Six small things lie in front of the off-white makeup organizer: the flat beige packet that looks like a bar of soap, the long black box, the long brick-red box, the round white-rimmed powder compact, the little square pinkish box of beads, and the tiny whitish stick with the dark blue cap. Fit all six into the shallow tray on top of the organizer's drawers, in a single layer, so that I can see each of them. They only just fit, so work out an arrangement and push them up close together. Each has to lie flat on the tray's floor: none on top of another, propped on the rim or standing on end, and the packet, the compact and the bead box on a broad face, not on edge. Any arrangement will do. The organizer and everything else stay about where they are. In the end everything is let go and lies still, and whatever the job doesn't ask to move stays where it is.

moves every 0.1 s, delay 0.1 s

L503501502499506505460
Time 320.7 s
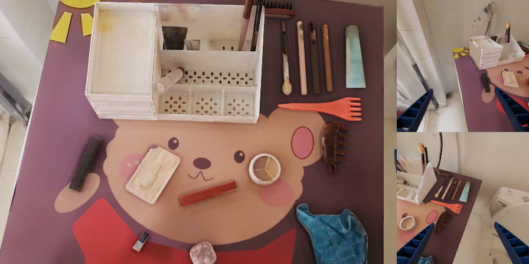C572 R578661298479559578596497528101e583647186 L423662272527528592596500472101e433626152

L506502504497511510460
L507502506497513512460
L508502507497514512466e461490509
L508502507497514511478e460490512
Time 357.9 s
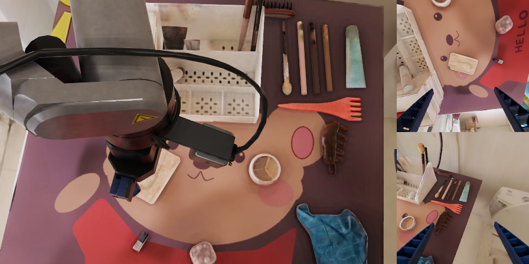C572 R578661298479559578596497528101e583647186 L482669296502600500477500403100e426580275

L499551503499515499500e501538505
L502564496498520498500e503547504
L500562491497518498500e502545501
L500543490498512499500e502532499
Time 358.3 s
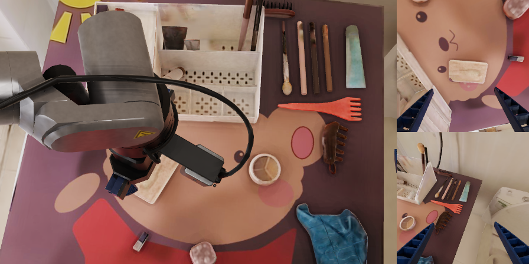C572 R578661298479559578596497528101e583647186 L482691297504600499454501411100e426591276

L501519493499505500500e502515499
L503505496
L503501498
L503501498
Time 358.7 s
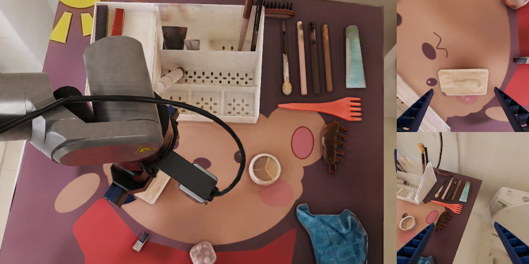C572 R578661298479559578596497528101e583647186 L482696296504600498450500413100e426597276

L502501498
L502501498
L502501498
L502501498
L502501498
L502501499
L502500499
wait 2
L500506500
L500512500
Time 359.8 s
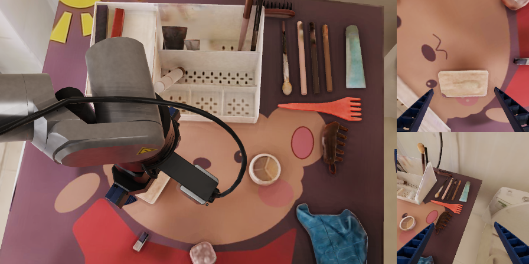C572 R578661298479559578596497528101e583647186 L482696296504600498450500413100e426598276

L499516499
L499510499
L499505499
L499503500
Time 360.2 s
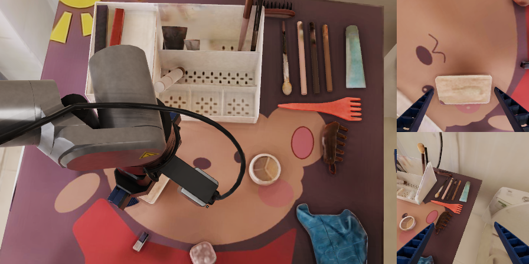C572 R578661298479559578596497528101e583647186 L482700296504600498450500413100e427600276

L499503499500500500481
L499502499500500500481
L500501499499500500489
hold
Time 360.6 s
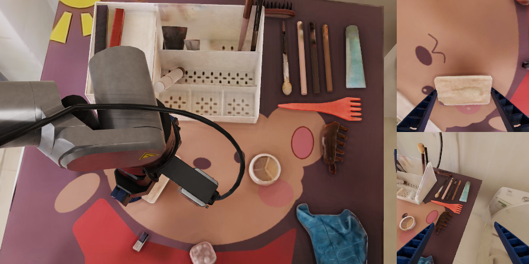C572 R578661298479559578596497528101e583647186 L482700296505600498450500413086e427600276

hold
hold
L499487500500500500506
L499473500
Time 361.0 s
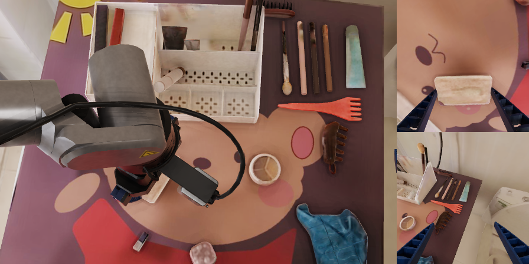C572 R578661298479559578596497528101e583647186 L482699294504600496450499414086e426598276

L499460504501491500500
L499456504501482500500
L499454504501480500500
L498454504501480500500
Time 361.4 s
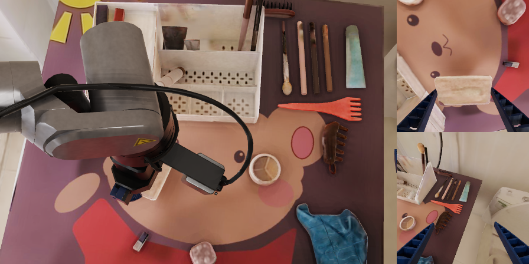C572 R578661298479559578596497528101e583647186 L482683294505600497468498405086e424590276

L496455520502480500500
L494455535502481500500
L495471527501488499500e502479498
L498489511501495499500e501487499
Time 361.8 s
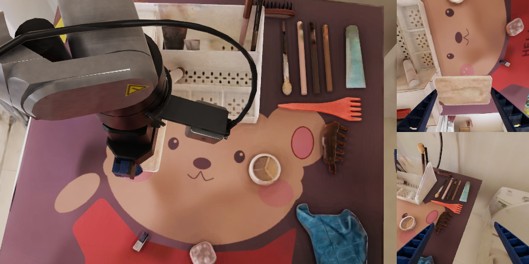C572 R578661298479559578596497528101e583647186 L482667303506600499491499400086e423583275

L496499503
L497499503
L498499502
L498499502
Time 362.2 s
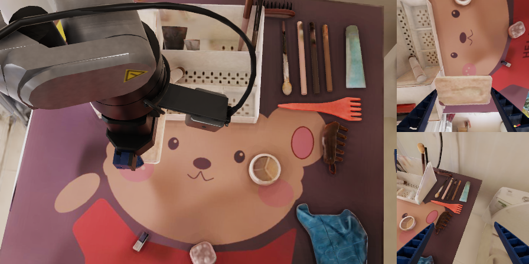C572 R578661298479559578596497528101e583647186 L481667303505600499492500400086e424580275

L498499502
L498499502
L498499502
L498499502
L498499501
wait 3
L499500503e501500500
L499501508e505501502
L500502516499500501500e509503503
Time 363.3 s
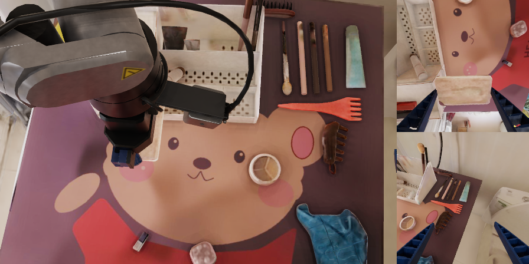C572 R578661298479559578596497528101e583647186 L480667305505600500493500400086e425581275

L501504521e515505505
L502505525499499501500e518506505
L500505529e520507505
L499504530499498500500e521508505
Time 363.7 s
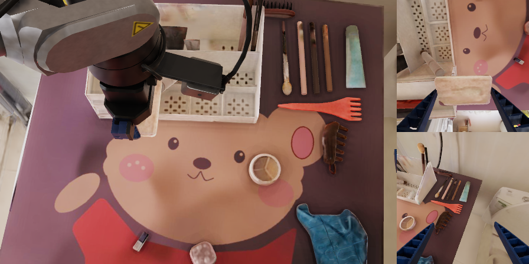C572 R578661298479559578596497528101e583647186 L479668316504600499494499400086e430582277

L497503530e522508505
L497503529e524508504
L497502526500499500500e524508503
L497501523e522508502
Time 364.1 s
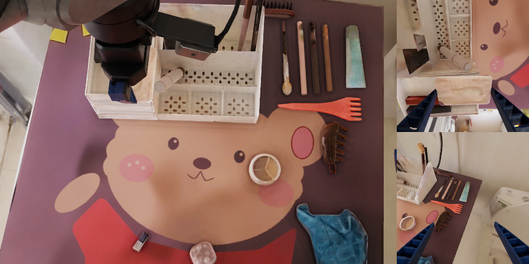C572 R578661298479559578596497528101e583647186 L476669328504600499496499400086e438585278

L497501520500499500500e521507501
L499500516e517506501
L499500511501500499500e512504500
L502500505e505501500
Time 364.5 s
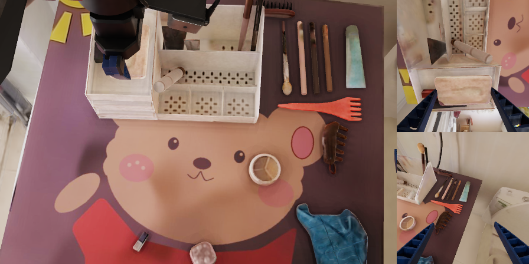C572 R578661298479559578596497528101e583647186 L475669336505600500498500400086e444587279

Le503501500
hold
L502501499
L502501499
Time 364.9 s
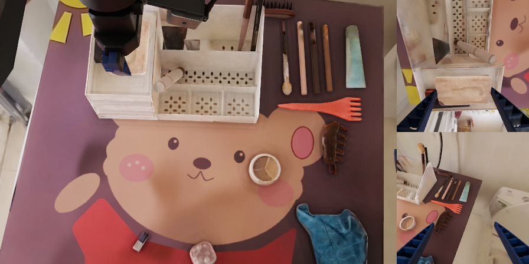C572 R578661298479559578596497528101e583647186 L474669336505600500498500400086e445587279

L502501499
L502501498
L503501498
L502501499
L502501499
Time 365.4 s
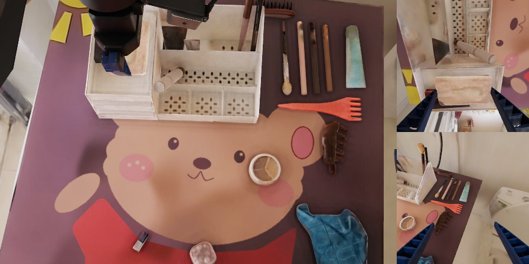C572 R578661298479559578596497528101e583647186 L474668336505600500498500400086e445587279

L503501498
L503501498
L503501498
L503501498
L502501499
L502501499
